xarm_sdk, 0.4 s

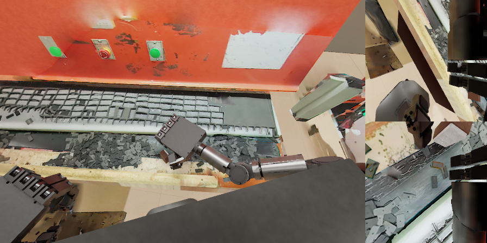R 357 -65 29, 5 -8 -100, -99 13 -6, 66, tips -106 -39 151, -137 -106 150, -117 -128 151, -51 -80 42, -35 -101 42. L 191 301 173, 12 7 -99, 99 -8 11, 72, tips -107 44 149, -136 119 148, -113 139 150, -47 83 41, -29 104 40. Base. Head -14 54. Camera 34 -17 703, 56 -15 -81, -25 -97 0
right.set_servo_cartesian([357.0, -64.6, 28.8, -176.6, -4.0, -97.9])
right.set_gripper_position(344)
right.move_thumb(-106.1, -38.9, 150.7)
right.move_index(-137.4, -106.2, 150.1)
right.move_middle(-116.6, -127.6, 151.0)
right.move_ring(-51.5, -80.1, 41.7)
right.move_little(-34.8, -101.4, 41.9)
left.set_servo_cartesian([190.7, 300.5, 172.8, 173.7, -4.6, 86.0])
left.set_gripper_position(364)
left.move_thumb(-107.3, 43.9, 149.3)
left.move_index(-136.2, 119.4, 147.6)
left.move_middle(-113.3, 138.8, 150.2)
left.move_ring(-46.6, 83.5, 40.8)
left.move_little(-28.8, 103.6, 39.8)
base.move(0.0, 0.0, 0.0)
head.move(-14.2, 54.3)

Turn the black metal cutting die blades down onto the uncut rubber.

right.set_servo_cartesian([352.1, -53.4, 39.7, -172.5, -18.0, -93.3])
right.set_gripper_position(336)
right.move_thumb(-106.2, -39.1, 150.5)
right.move_index(-137.2, -106.1, 150.1)
right.move_middle(-116.4, -127.3, 150.9)
right.move_ring(-51.8, -80.3, 41.0)
right.move_little(-34.9, -101.4, 41.7)
left.set_servo_cartesian([190.9, 300.4, 172.8, 173.7, -4.6, 85.9])
left.set_gripper_position(354)
left.move_thumb(-107.0, 44.0, 149.3)
left.move_index(-136.1, 119.3, 147.7)
left.move_middle(-113.2, 138.7, 150.2)
left.move_ring(-46.7, 83.6, 40.4)
left.move_little(-28.7, 103.5, 40.0)
